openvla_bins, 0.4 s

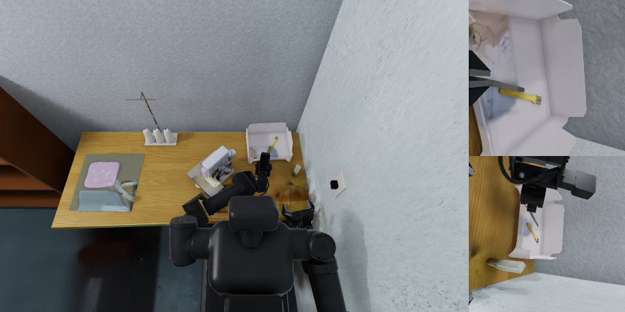R 288 213 1264, -13 -70 70, 99 -14 4, 107. L 167 17 1455, 18 -53 83, 98 16 -11, 5. Camera 1379, -1 -47 -88

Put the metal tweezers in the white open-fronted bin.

128 128 128 128 128 128 255 129 112 139 129 128 129 0
